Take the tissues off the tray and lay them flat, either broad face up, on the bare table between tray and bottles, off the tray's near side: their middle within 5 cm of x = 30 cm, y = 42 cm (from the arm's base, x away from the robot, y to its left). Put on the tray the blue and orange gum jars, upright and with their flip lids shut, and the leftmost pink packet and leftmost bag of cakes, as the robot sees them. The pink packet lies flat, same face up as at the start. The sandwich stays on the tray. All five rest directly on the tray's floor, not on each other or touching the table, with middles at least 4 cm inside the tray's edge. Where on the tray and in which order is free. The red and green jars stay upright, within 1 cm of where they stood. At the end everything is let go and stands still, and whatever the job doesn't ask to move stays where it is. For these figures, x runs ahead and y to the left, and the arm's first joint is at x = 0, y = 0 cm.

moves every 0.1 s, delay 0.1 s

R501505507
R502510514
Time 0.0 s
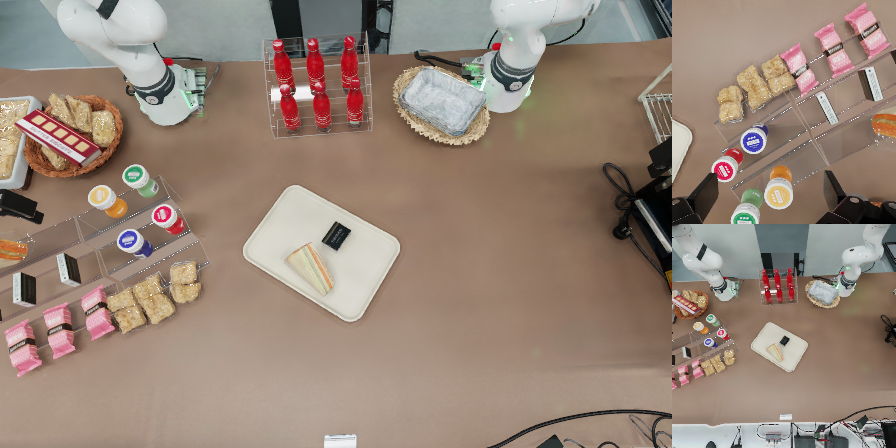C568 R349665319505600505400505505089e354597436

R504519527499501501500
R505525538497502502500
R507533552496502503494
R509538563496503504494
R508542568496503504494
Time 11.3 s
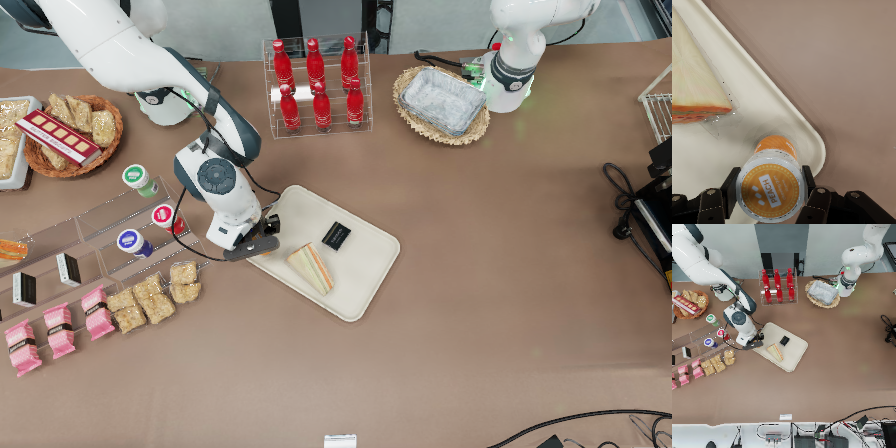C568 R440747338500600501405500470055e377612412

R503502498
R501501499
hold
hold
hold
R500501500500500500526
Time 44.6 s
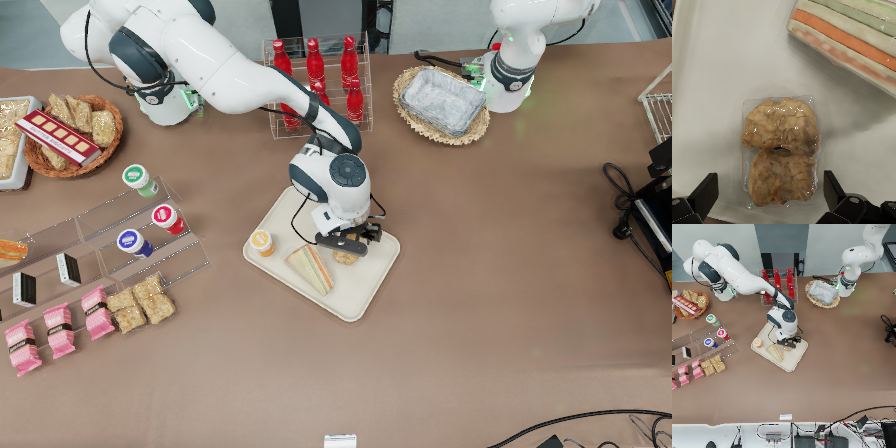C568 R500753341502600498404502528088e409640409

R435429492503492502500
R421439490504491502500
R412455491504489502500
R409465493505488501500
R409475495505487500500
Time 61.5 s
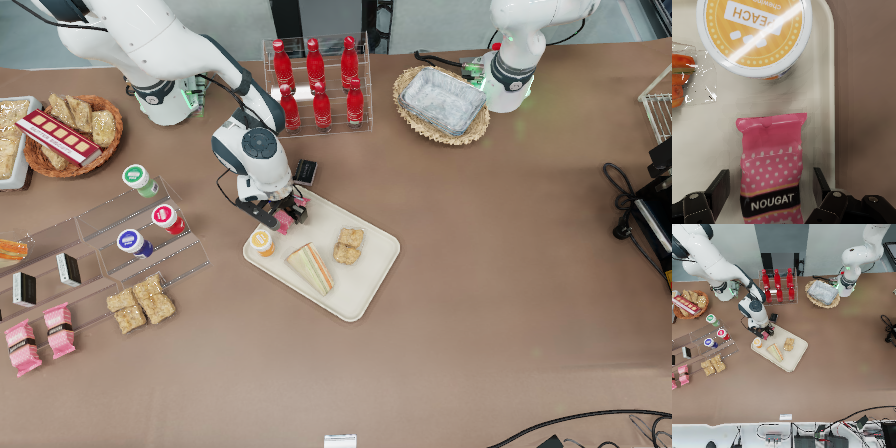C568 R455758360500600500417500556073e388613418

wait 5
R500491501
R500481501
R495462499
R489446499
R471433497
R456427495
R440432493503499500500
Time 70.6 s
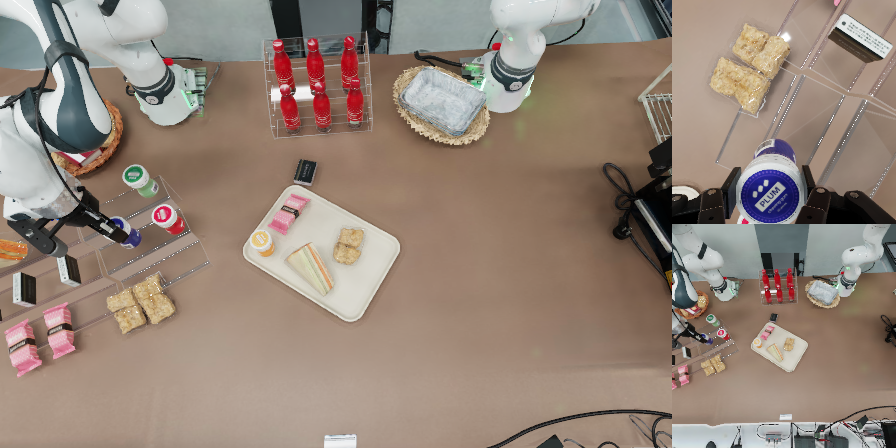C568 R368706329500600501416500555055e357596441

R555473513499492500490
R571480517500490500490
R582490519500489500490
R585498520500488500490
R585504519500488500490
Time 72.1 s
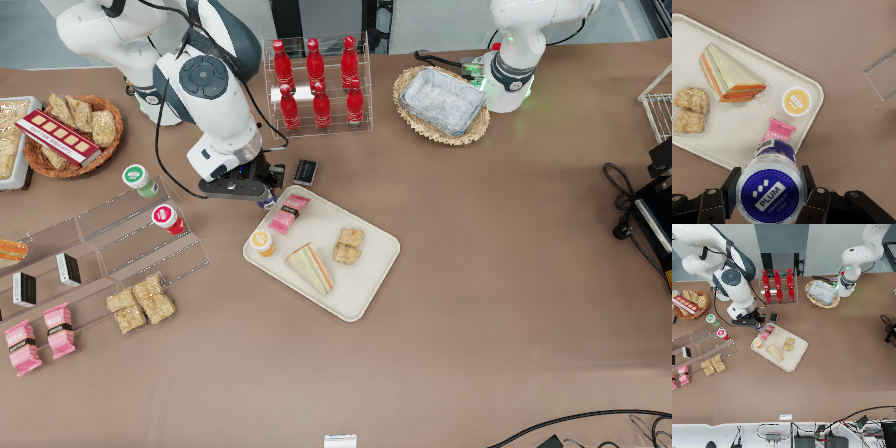C568 R453701351501600500400501507055e373600435

R567562504500492500490
R554576499500494500490
R544585497499496500490
R532585495
R524581495
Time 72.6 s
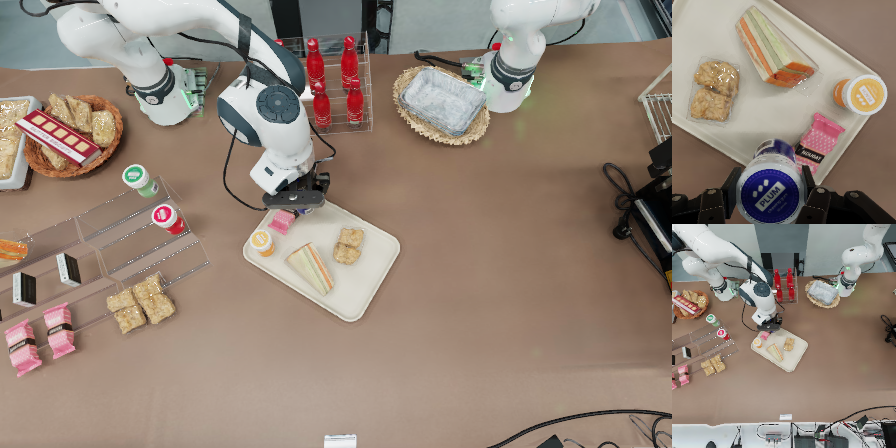C568 R472723355499600502400499496055e385609422

R516565495
R512551494
R509536494497501499490
R508527495497501499490
R507517496497501499490
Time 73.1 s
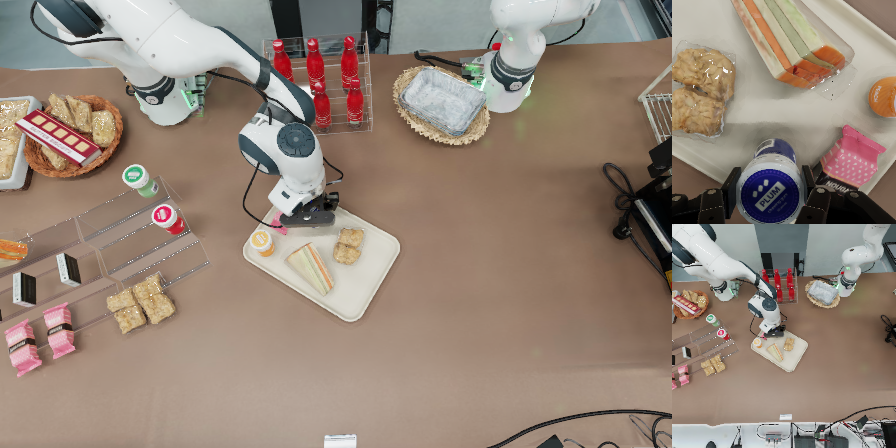C568 R475744355500600503400500496055e391618414

R507511496497501499490
R506508496497501500490
R506507496497501500490
R505507497497500500490
R505508498497500500490
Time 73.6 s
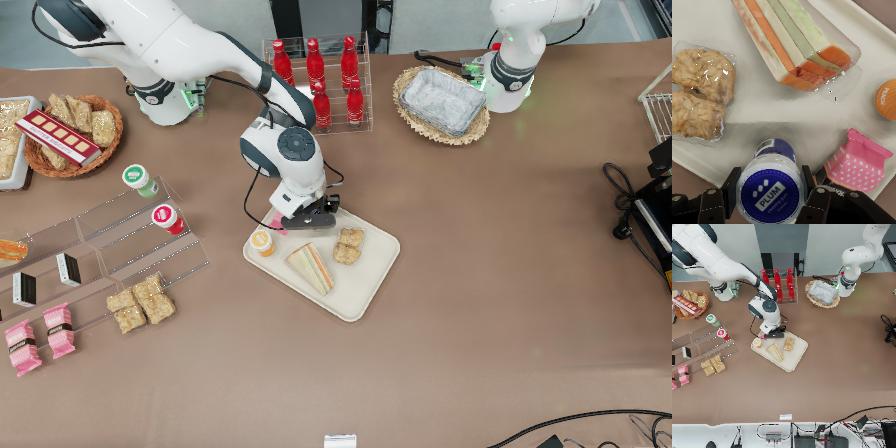C568 R476746354500600503400500496055e392619413

R505508498497500500490
R505508498497501500490
R505508498497501500490
R505508498497501500490
R504508498497501500490
R504508497497501500490
R504507498
R503506498
R503505498
R503505498
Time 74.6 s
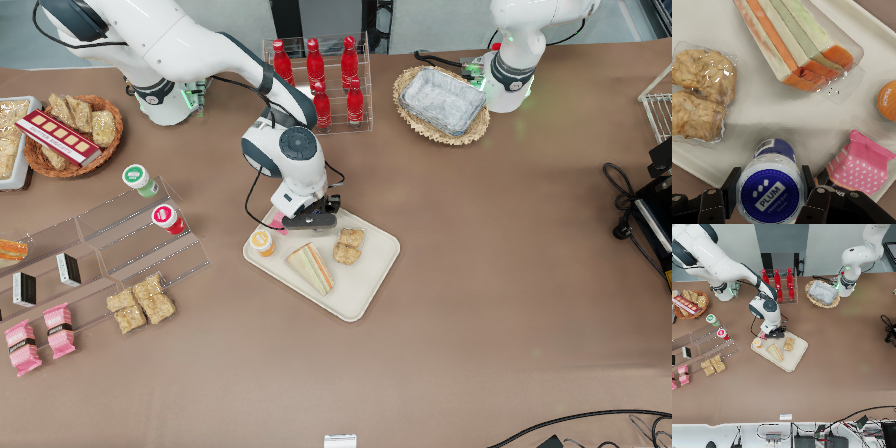C568 R476747354500600502400500496055e393619413

R503505498
R503505498
R503504499
R502503500
hold
hold
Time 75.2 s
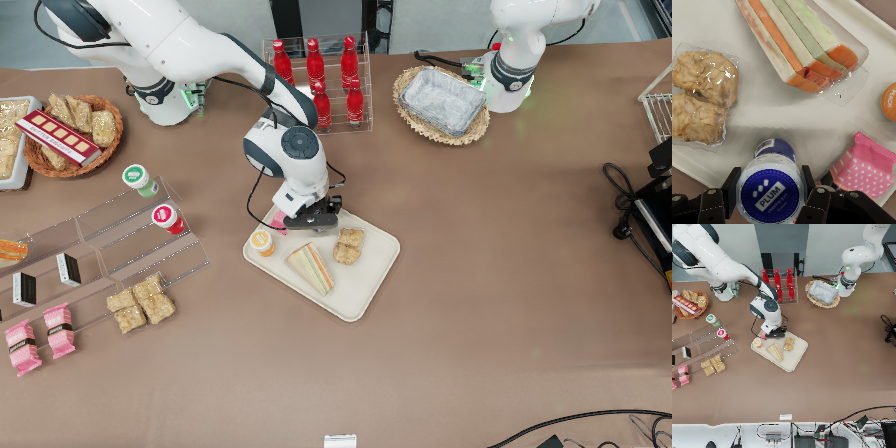C568 R477748354500600500400500496055e393620413

hold
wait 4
R500500500500500500527
R500500500500500500527
R500500500500500500527
R500500500500500500521
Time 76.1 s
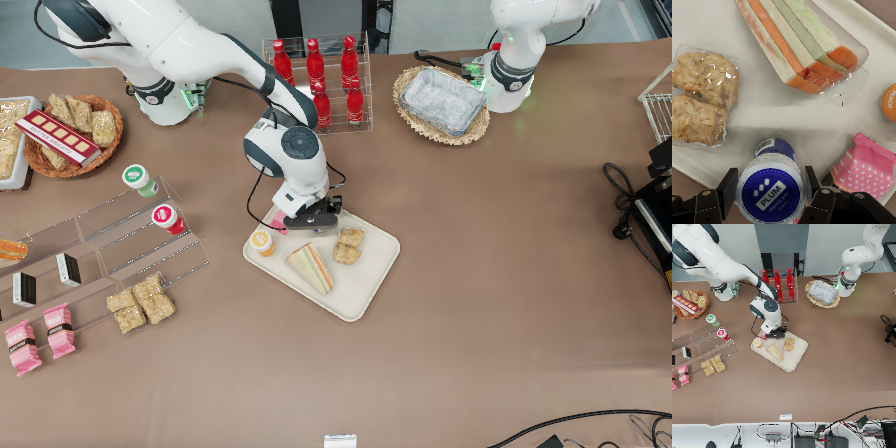C568 R477748354500600500400500496065e394620413

R499500500500500500512
hold
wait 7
R500492501
R500483501
R495467504
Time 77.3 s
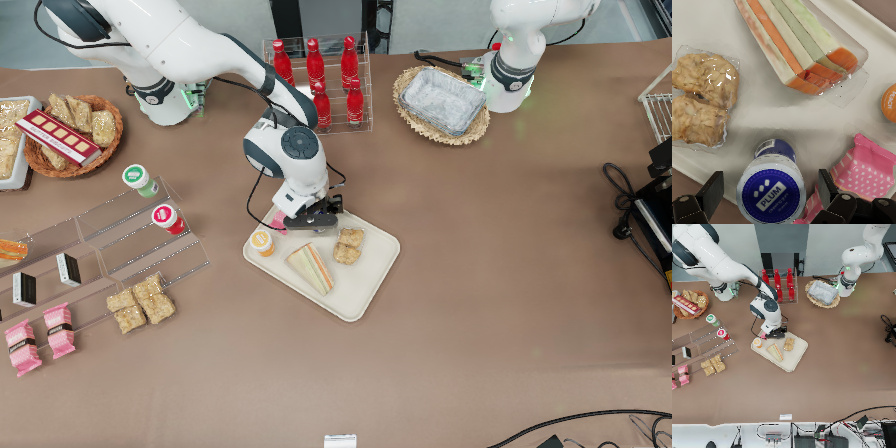C568 R477748353500600500400500497081e393619414

R490452509
R477441522
R465436535
R454436546503499501500
R447438551504499501500
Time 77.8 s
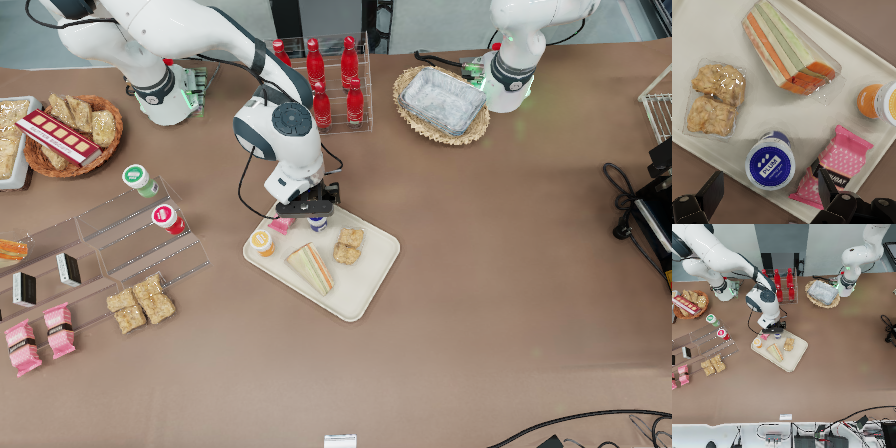C568 R475732355501600497400501497081e388612421

R447445549504499501500
R450452545503498501500
R459464538503498500500
R467474532503498500500
R477486524504498500500
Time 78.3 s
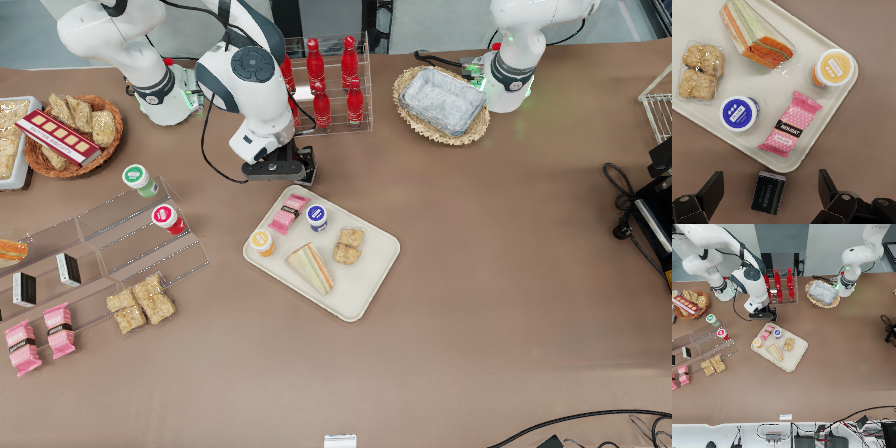C568 R461712366500600497400500498081e376600438

R484494518504498500500
R490499514504498500500
R493501512504498500500
R494501511504498500500
R495500510504498499500
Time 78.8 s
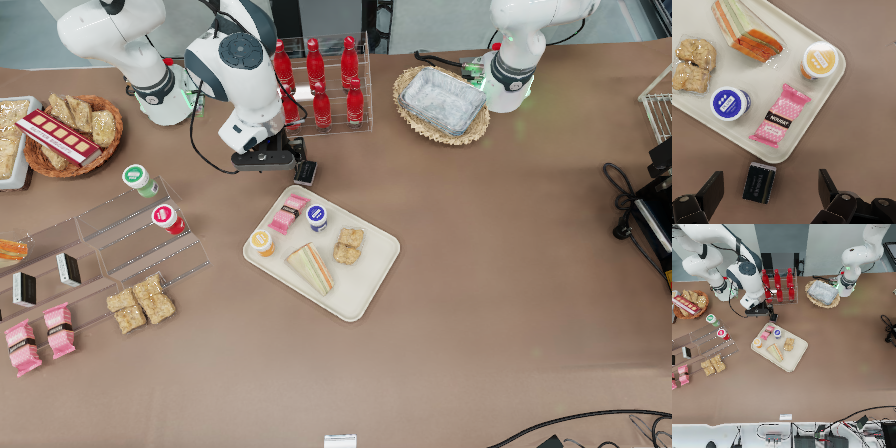C568 R457710369500600497400500498081e372598443

R496499510504498499500
R496498508503499500500
R496498507
R497498507
R497498507
R496498506
R496498506
R496498506
R497498507
R497498507
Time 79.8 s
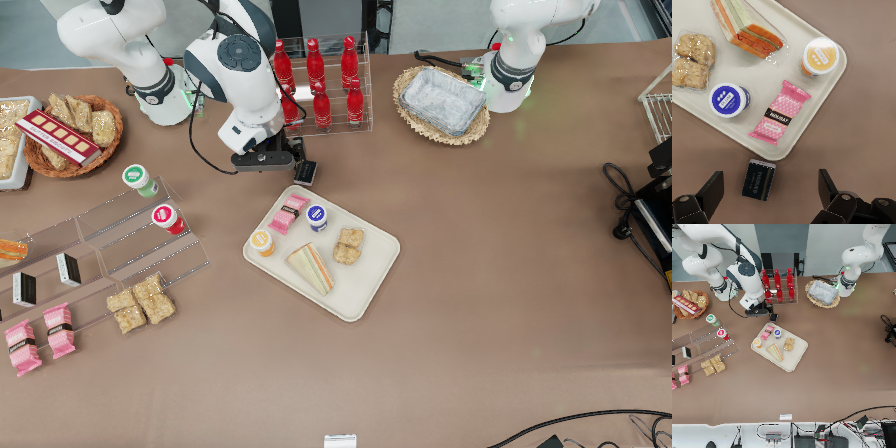C568 R457711370500600499400500497081e372598443

R497498506
R497498505
R497498504
R498498504
R498499504
R498499505
R498499504
R498499504
R498499504
R498499504
R498499505
R498499504
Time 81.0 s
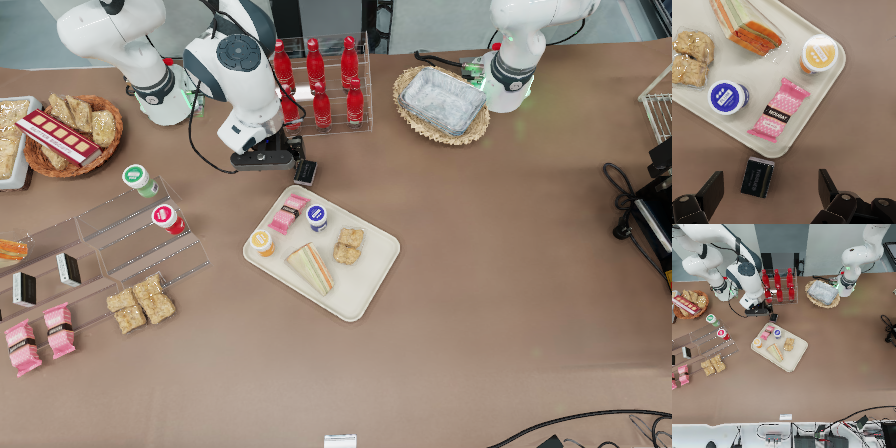C568 R457710371500600500400500497081e372597443

R499499503
R499499502
hold
hold
hold
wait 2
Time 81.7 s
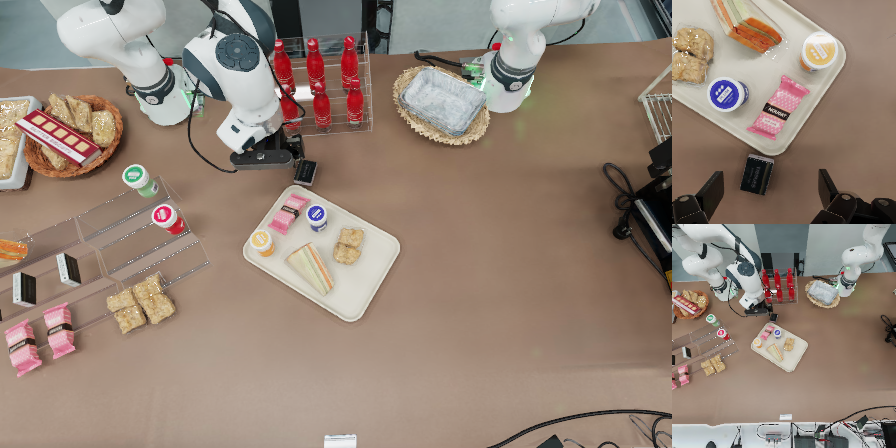C568 R456710371500600500400500496081e372597444

hold
hold
hold
hold
hold
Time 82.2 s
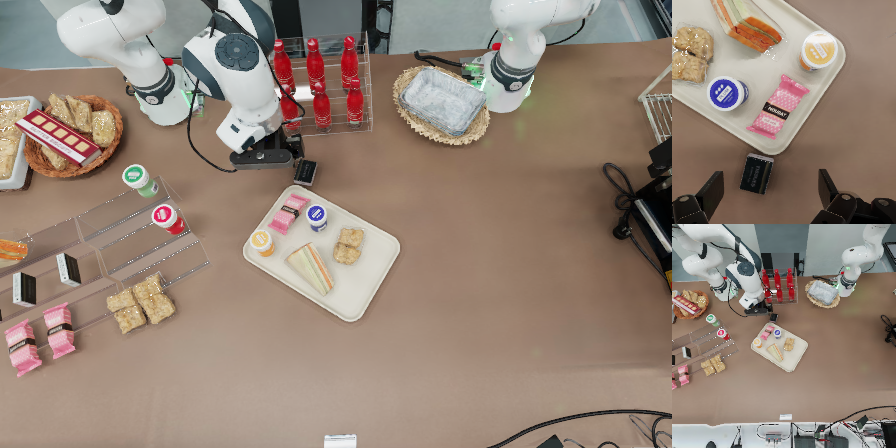C568 R456710372500600500400500496081e372597444

hold
hold
hold
hold
hold
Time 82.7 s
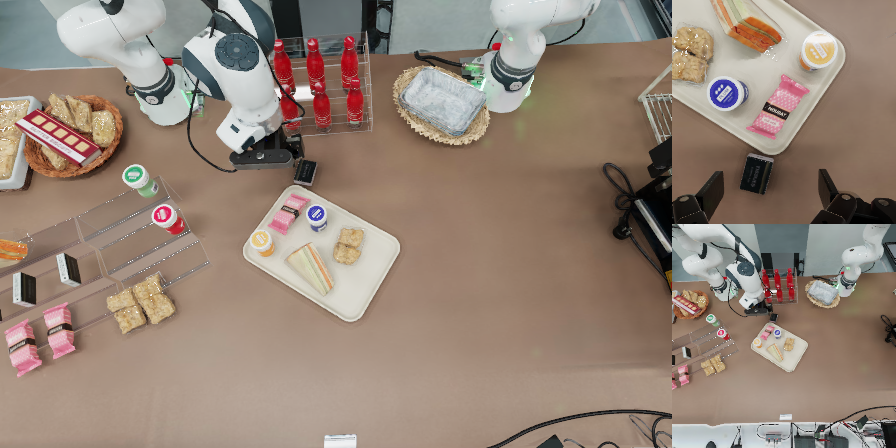C568 R456710372500600500400500496081e372597444

done
